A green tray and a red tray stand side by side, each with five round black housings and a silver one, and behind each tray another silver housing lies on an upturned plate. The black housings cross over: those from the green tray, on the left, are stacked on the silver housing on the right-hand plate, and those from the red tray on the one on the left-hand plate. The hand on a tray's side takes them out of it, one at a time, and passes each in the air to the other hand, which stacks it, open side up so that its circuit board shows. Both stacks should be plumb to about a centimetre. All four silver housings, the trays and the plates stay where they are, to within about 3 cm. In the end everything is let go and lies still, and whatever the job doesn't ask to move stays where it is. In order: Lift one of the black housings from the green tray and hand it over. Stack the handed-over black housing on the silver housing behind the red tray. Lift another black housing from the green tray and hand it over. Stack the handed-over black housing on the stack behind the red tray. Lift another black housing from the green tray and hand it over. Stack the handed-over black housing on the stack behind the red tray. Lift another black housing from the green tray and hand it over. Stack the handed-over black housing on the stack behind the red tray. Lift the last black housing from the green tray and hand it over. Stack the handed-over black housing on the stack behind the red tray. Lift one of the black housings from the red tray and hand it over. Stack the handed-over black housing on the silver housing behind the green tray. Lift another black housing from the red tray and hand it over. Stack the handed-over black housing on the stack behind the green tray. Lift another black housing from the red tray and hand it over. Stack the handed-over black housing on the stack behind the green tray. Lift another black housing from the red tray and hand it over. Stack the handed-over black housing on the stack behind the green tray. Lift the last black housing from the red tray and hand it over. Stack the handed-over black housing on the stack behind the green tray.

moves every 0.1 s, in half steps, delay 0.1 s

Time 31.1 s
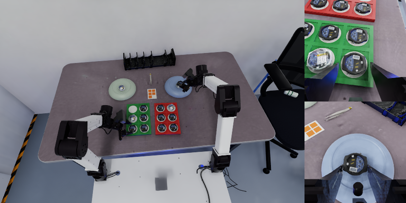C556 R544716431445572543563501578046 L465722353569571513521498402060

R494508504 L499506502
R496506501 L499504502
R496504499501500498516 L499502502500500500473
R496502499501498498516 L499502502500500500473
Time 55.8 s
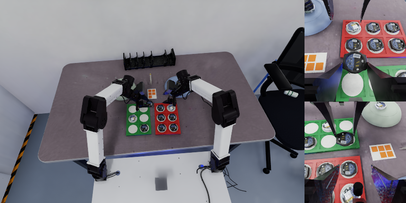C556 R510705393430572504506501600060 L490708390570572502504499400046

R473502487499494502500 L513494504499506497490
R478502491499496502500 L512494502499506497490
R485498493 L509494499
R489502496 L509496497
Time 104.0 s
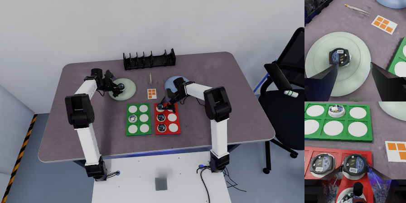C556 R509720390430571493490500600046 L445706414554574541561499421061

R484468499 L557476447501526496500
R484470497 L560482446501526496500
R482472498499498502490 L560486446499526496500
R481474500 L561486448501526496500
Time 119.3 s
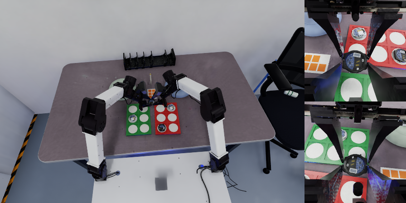C556 R496707390431571489485501599046 L493706390570570511517498401046

L501498498501500498488
L501498498501500498488
L501498498500500500488
R501498498499500502516
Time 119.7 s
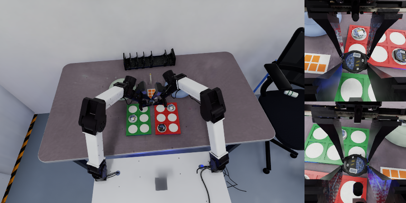C556 R496707390431571489485501599046 L493706390571570511517499402046

R503498499499500502516
R509498497499500502511 L488498498500494500490
R518496495 L475498500500486500490
R526496483 L450496511500476500490
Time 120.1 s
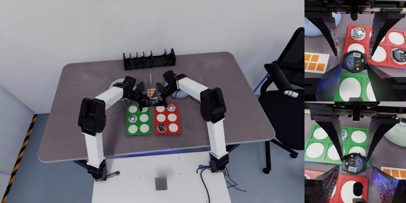C556 R497707390430571489485501599060 L491706389571570512520498402046

R531496468500502500500 L430496522501470503490
R521496475 L446498518501478503490
R517498474 L447498521501482503490
R520502464 L438496522501480503490
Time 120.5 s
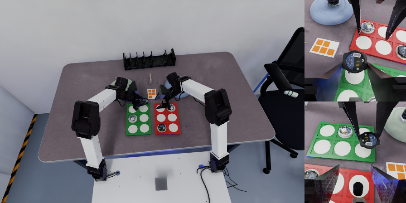C556 R501707384430571489485501599060 L481705391568570522533497406046

R522504457 L424494528501478503490
R520504458 L423496530501478503490
R518504457 L426496529501478503490
R514504456502502501500 L426496529499478502490
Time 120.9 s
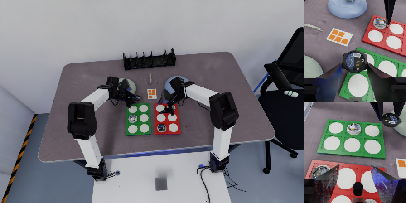C556 R506708375430571489485501599060 L467704396564570532546498411046

R514506456 L426496529499478502490
R514508456 L425496530499476502490
R514510456500504500500 L425498530499478504490
R514512456 L426500533499478504490
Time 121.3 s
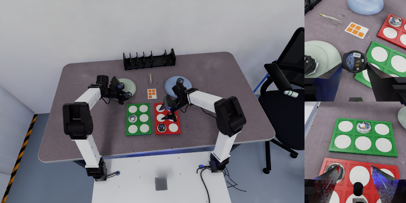C556 R508710366430570489486501599060 L453702402559570541558498419046

R513512458 L426504535497478503490
R513512460 L428504534497478501490
R508508475 L453504521497484501490
R505512485 L462504519499486502490
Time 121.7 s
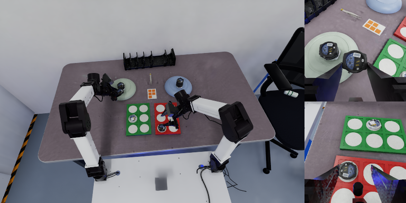C556 R510712358430570489486502599060 L441702407553570547568498427046

R505516485 L464504522499488502490
R507516483 L459506524499486504490
R506512489 L464506522499488504490
R505510491503504499500 L471506518499490502490
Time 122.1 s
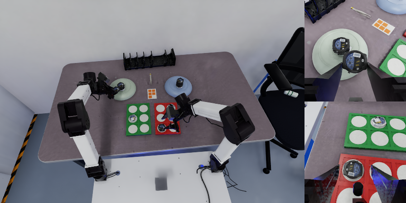C556 R511715355429570489487502599060 L435702411550570551573498431046

R502506492 L482506511499492502490
R503506499 L486506512499494502490
R501510503 L486506517499494502490
R502514501 L484510518499492502490
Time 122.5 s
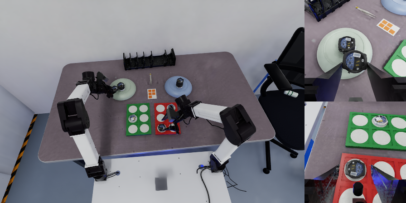C556 R511716355429570491488501599060 L434702412549570552574498433046

R504516501 L484510518499492504490
R504514501 L484508518501492504490
R504510501 L487506513501494503490
R504506501 L491506508
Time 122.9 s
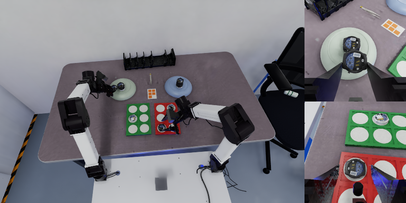C556 R511718355429570490488501599060 L432703414547571553576498435046

R504502501 L492506506
R504504499 L494506504
R504504499 L492506504
L492506504
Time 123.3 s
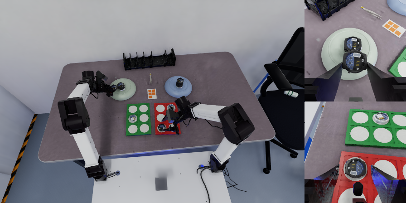C556 R511719354430570491488501599060 L432703415547571553577498436046

L495504503
hold
hold
hold
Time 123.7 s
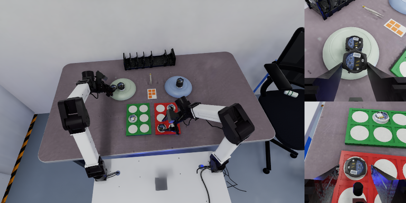C556 R511719355430571491488501599060 L431703415545571554577499436046

hold
R500504500 L512502514
R499508502 L523500526
R499518502 L541502543499500502490
R499526502 L550504552
R500520500 L535504534
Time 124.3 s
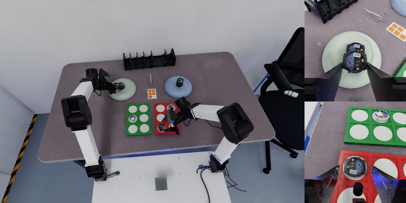C556 R511721355430571491488501599060 L437704423545571554577500436046

R499514502 L519508519497500501490
R499512502 L512512516
R500512500 L509516511
R501508498 L511514506497500501490
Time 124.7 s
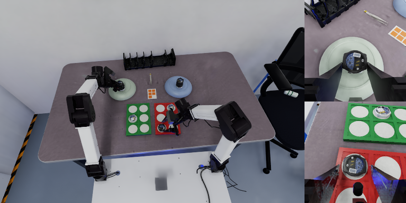C556 R511723355430571492489501599060 L440707426544572553577499436046

R500506500 L505506504
R500506500 L501502503
R498504499500500500472 L501502503499500502516
R499502497500500500472 L502502501499500502516
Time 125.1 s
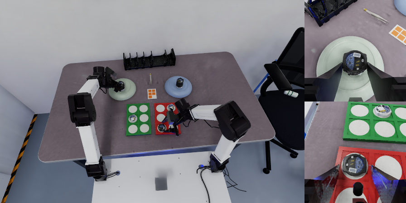C556 R511724355430571492489500599049 L441707426544573553577499437049

R501502498500500500484 L502502501500500500512
R499502497500498500488
R499502497500498500488
R499502497500498500488
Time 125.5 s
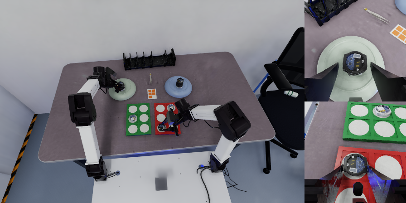C556 R511724355429570492489500599046 L441708427543573553578500437061

hold
R500494500 L499492491500510500500
R499486502 L495482482500518500500
R493470515 L507472458501528498500
R489458528 L517468440501534498500
R488460536 L539468433501534498500
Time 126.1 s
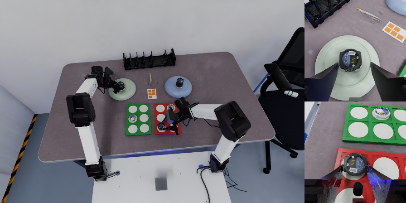C556 R510720357430571491488500599046 L441704421551573546568499427061

R488468538500498500490 L551478434501530498500
R488474538 L553484439500528500500
R488476538 L556488443501526498500
R485478541 L558490443501526498500
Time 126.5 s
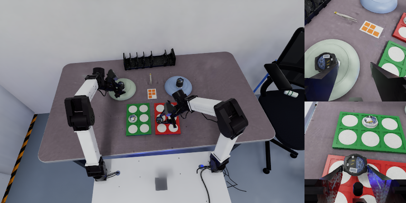C556 R507715365430571491487500599046 L451701410558572537554499416061

R485478541 L559492448501526498500
R485480541497498501490 L558492449501526498500
R485480541 L561494448501526498500
R483482539 L560496450501526498500
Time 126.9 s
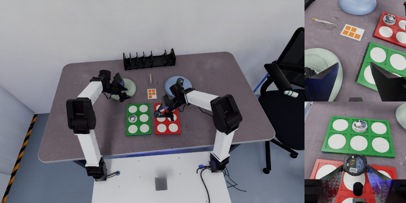C556 R504712374431572491487500599046 L462701401564572527541498409061

R483484541 L563496453501526498500
R482484543 L563498453501524498500
R483486541497498501490 L563498455501524498500
R490490524 L538496474501516496500
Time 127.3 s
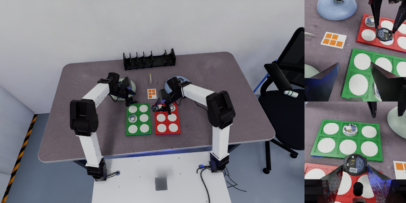C556 R500709382431572490486500599046 L474702393567572517526498403061

R492492518 L531498483501510496500
R489492522 L533502483501508498500
R489492522 L539502483501508498500
R492492518 L531500487500506500500
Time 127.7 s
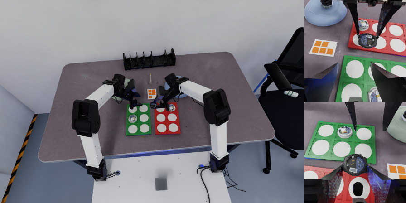C556 R498708386431572490485500599046 L481702390569571513520498402061

R493492515 L521500492500504500500
R497494510 L512500495
R496496507 L511502499
R493496508 L510504501
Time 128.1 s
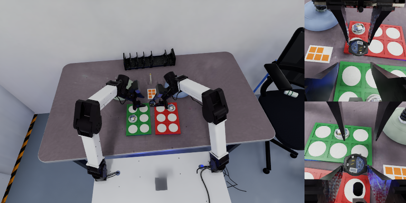C556 R497708388431572489485501599046 L484702389570571512518499402061

R493496508 L514506502
R491496508 L514504502
R492496506 L514502502
R492496504 L510500503
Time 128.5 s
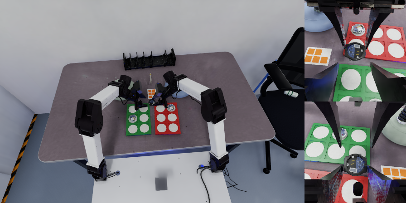C556 R496708390431572490485500599046 L487703389570571511518498402061

R496496501 L504500501
R497496501
R498496499
R498496499
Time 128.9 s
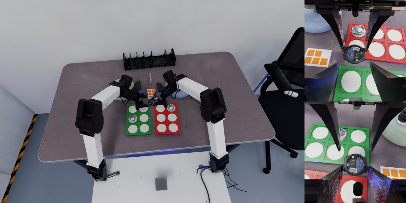C556 R496707390431572489485500599046 L488704389570571511518498402061

R498496499
hold
hold
hold
hold
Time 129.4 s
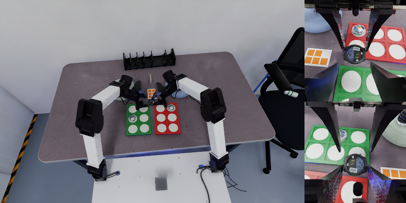C556 R496707390430571489485501599046 L488704389569571512518498402061

L506502500
L512506502
L520510504503502499500
L521512507
L517510506503502497500
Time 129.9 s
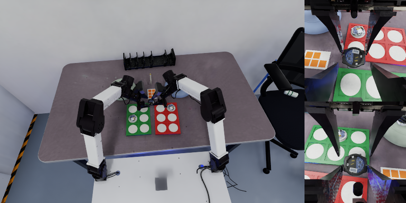C556 R496707390430571489485501599046 L491705389570571511517499401061

L511508504
L507504504503500497500
L508504502
L506502502501500498472
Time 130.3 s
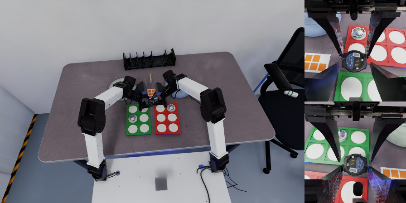C556 R496707390430571489485501599046 L492706390570570512517500401061

L504500501501500498472
L502502501500500500484
L502502501500500500488
L500502500500500500488
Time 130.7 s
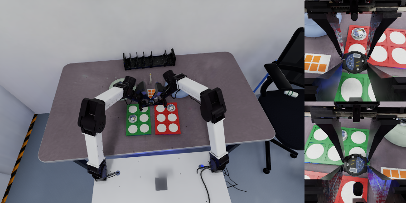C556 R496707389430571489485501599046 L492706390570570513517501401046

L500502500500500500488
R501500503502498501516
R501500503502498501516
R504500501500498500511 L487500500500494500490
R504500499 L475498500500486500490
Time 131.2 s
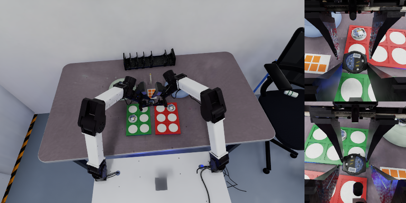C556 R496707390430571489485501599060 L492706389570570512517500402046

R509498499 L449492509500478500490
R511498499 L430486522502470501490
R509498499 L446490518502478501490
R509496499 L448490519502482501490
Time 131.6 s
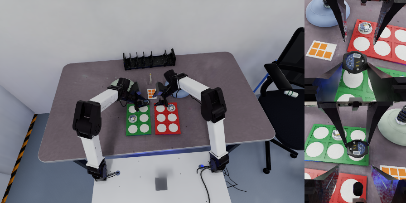C556 R498707391431571489485501599060 L482706391568570523532500405046

R511494497 L439488520500482500490
R513494498 L424486526500478500490
R513492498 L425488524500478500490
R513494498 L427488525500480500490
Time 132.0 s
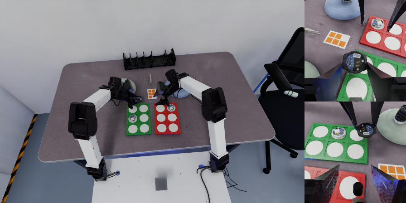C556 R499706391430571489485500599060 L470704396564570531544500410046

R515494499 L427488525500480500490
R515494499 L426486527500478500490
R513492498 L428486527498478499490
R514492496 L429486530499480502490
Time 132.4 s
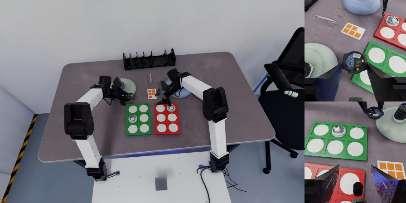C556 R502706392430571489485500599060 L456702400560570539556499417046

R514494496 L429490532499480502490
R513494498 L427494531497478501490
R513494498 L429494530497478501490
R509494497 L454496519497486501490
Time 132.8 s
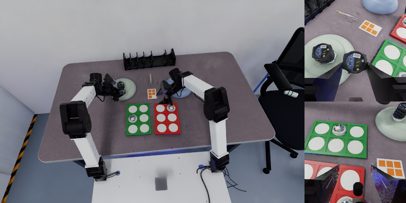C556 R504705392430571489485501599060 L443700407553570547567499425046

R508494496 L465498518497488501490
R506492496 L467498519498488499490
R508494496 L462498519500488500490
R508496496 L465500518499490502490
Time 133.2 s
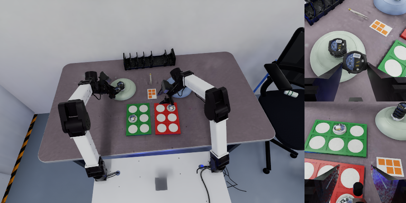C556 R505705392430571489485500599060 L437700410550571550572498430046

R506496496 L474498517499492502490
R504496495 L482498509499494502490
R504496495 L485500508498494499490
R505496497 L486504510498494499490
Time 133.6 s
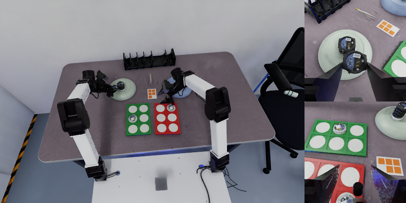C556 R506705392430571489485500599060 L434700413548571552574499433046

R505496497 L487504513499494502490
R503496497 L487502515499494502490
R503496499 L486500517501494503490
R503496499 L490500511
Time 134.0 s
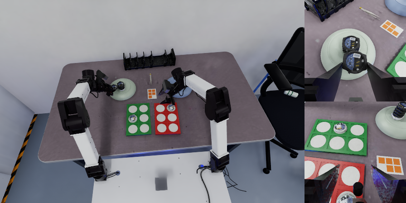C556 R507704392430571489485500599060 L432701415547571552576498435046

R503496499 L492500506
L494498504
L495498503
L495498503
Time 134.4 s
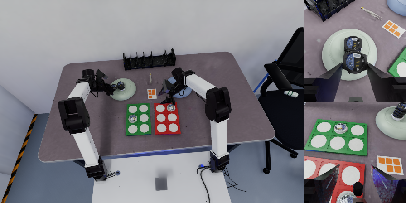C556 R507704392430571489485500599060 L432701415546571553577498436046

L493498502
L495498503
L497498501
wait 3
L510500514
L523500526
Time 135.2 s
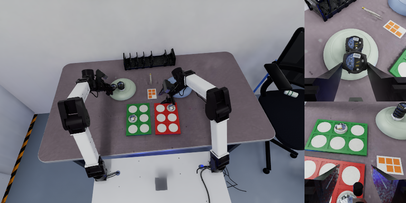C556 R507704392430571489485500599060 L431701416545571554577499436046

L539504542
L551508550
L535508534
L521510519
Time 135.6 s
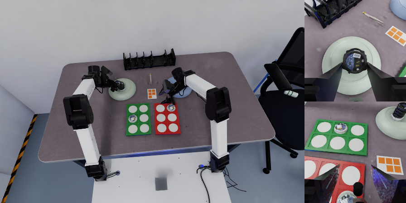C556 R507704392430571489485500599060 L440702424546571553576499435046

L513514517
L508516513499498502490
L508514507
L505508504
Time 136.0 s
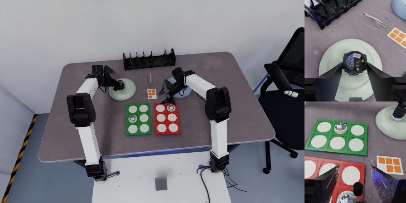C556 R507704392430571489485500599060 L441704426544572554577500436046

L501508503
L503508499497500501516
L503506499497500501516
L503506499498500499512
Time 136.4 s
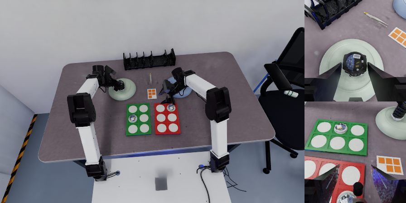C556 R507704392430571489485500599060 L441704427544572554577501437059

L503504499
L503504499
L503504499
hold
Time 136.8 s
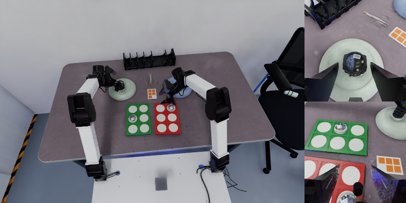C556 R507704392430571489485500599060 L441705427544572554577500437061

L497492491
L490482484
L478460470
L466442462
L458434453
